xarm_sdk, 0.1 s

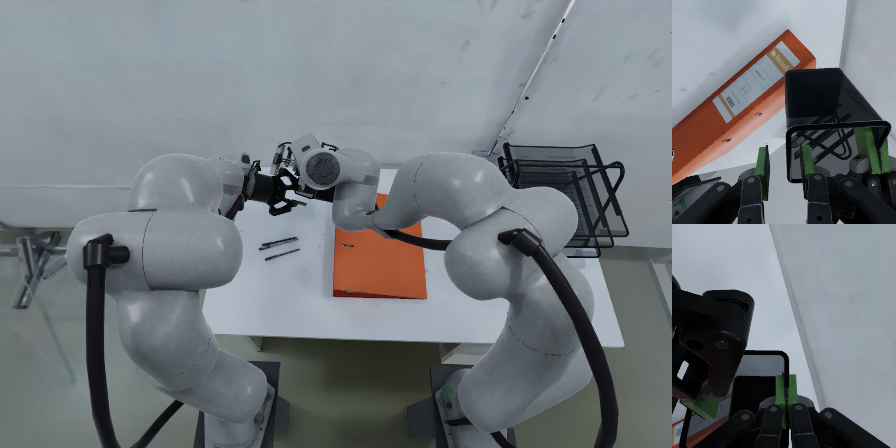R 579 132 204, 56 15 -81, 82 -24 52, 3. L 508 156 175, 16 -80 -58, 79 -24 56, 30. Camera -94 47 1144, 47 1 -88, 2 -100 0
right.set_servo_cartesian([578.7, 131.9, 204.2, 147.2, -14.9, 83.1])
right.set_gripper_position(34)
left.set_servo_cartesian([507.9, 156.1, 175.2, 136.2, 36.5, 43.3])
left.set_gripper_position(292)

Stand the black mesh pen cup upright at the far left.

right.set_servo_cartesian([578.8, 132.1, 204.0, 147.2, -14.9, 83.1])
right.set_gripper_position(0)
left.set_servo_cartesian([520.6, 153.3, 160.4, 136.8, 34.8, 43.6])
left.set_gripper_position(293)
